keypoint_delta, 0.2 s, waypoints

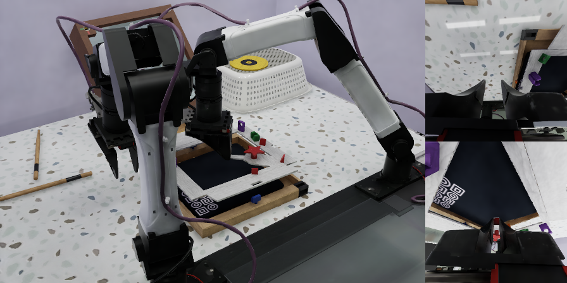R 25 584 941, 0 100 -1, 14 1 99, 14. L -187 559 843, -12 97 19, 85 0 53, 39. Camera 654, 0 51 86, 100 0 0

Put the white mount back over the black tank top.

R498511493499500513495499486 L500500500504500502496500497
